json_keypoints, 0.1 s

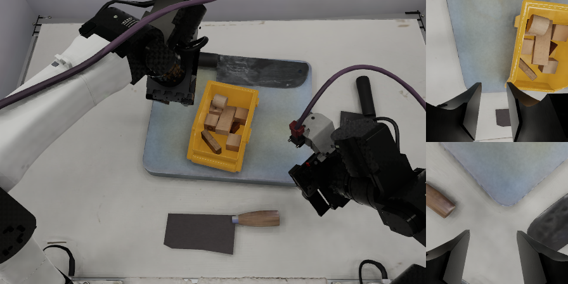R 205 -176 124, 48 32 -82, 66 -74 9, 61. L 363 98 188, 46 -5 -89, -14 -99 -2, 35. Camera 1 8 736, 43 3 -90, 1 -100 -3
{"right": {"points": [147.6, -214.6, 221.9, 177.9, -145.9, 119.9, 231.4, -206.0, 127.3]}, "left": {"points": [307.8, 103.6, 294.3, 358.9, 70.2, 187.4, 366.8, 125.1, 188.3]}}

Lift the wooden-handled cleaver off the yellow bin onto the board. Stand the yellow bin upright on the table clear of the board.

{"right": {"points": [149.8, -183.9, 226.4, 165.0, -120.4, 117.9, 228.1, -169.4, 128.0]}, "left": {"points": [319.7, 78.6, 277.9, 349.4, 44.4, 163.5, 361.2, 97.9, 163.7]}}
